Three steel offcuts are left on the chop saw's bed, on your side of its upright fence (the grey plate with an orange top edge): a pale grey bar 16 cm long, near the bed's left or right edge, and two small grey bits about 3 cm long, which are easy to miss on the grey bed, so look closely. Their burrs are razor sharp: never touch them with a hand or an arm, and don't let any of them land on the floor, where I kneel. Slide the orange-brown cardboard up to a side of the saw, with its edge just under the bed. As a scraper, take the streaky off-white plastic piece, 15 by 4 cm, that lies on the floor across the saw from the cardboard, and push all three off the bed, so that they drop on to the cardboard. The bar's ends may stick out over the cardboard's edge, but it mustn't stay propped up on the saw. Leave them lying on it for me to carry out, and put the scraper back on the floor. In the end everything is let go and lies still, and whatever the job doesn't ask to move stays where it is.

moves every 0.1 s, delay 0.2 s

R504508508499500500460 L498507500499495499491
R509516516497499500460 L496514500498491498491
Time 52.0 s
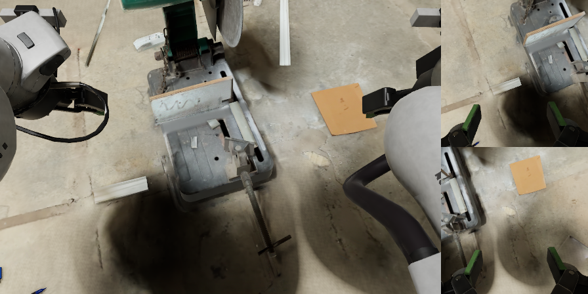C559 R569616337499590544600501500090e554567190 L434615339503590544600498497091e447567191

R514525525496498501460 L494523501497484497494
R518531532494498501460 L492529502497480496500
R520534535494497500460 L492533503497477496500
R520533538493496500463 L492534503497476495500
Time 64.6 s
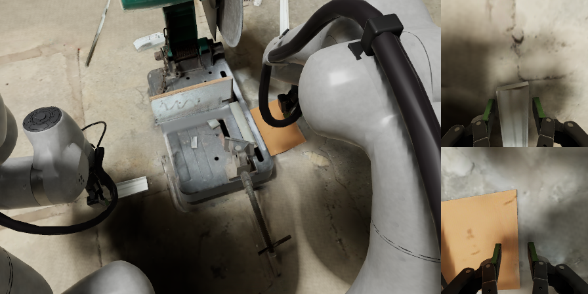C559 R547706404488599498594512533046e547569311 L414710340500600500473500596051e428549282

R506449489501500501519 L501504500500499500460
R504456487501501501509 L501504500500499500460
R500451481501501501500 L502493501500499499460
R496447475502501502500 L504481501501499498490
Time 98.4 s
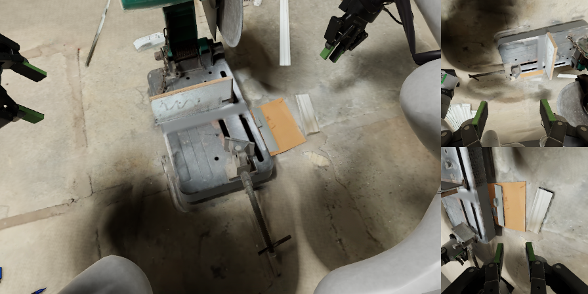C559 R565663418453581466578556527035e584604324 L427602335548586517482491598075e470547231

hold
hold
hold
hold
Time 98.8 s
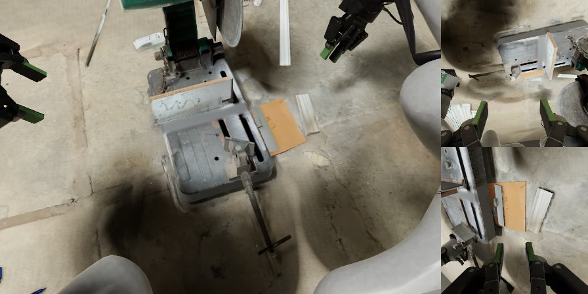C559 R565663418453581466578556527035e584604324 L427602335548586517482491598075e470547231

hold
hold
hold
hold
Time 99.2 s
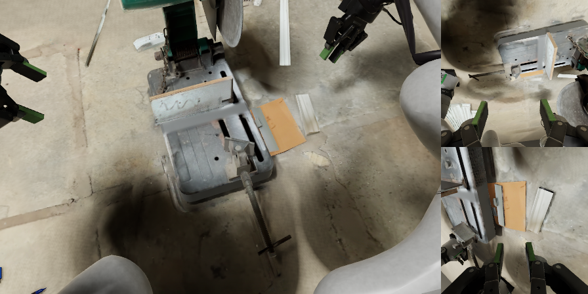C559 R565663418453581466578556527035e584604324 L427602335548586517482491598075e470547231

done
